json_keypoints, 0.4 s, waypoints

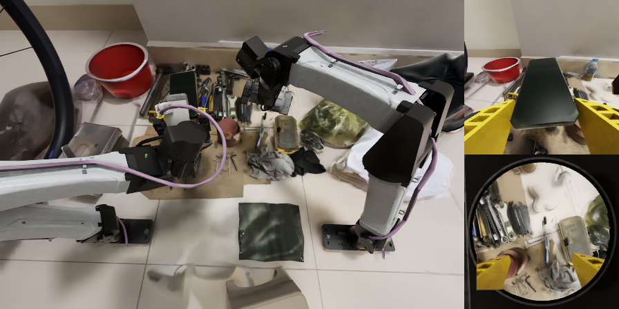R 383 -86 162, 42 -6 -90, -26 -96 -6, 93. L 290 150 227, 97 15 -17, 16 -99 0, 81. Camera -33 3 613, 46 2 -89, 3 -100 -1
{"right": {"points": [332.4, -78.7, 270.9, 398.0, -31.4, 165.6, 368.7, -140.7, 159.3]}, "left": {"points": [173.3, 131.2, 247.1, 298.0, 99.7, 226.8, 282.1, 199.6, 226.4]}}

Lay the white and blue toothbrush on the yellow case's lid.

{"right": {"points": [326.8, -81.3, 237.6, 374.4, -36.1, 122.0, 343.4, -146.1, 122.8]}, "left": {"points": [183.1, 181.2, 259.5, 304.1, 183.4, 233.2, 287.9, 241.8, 233.6]}}
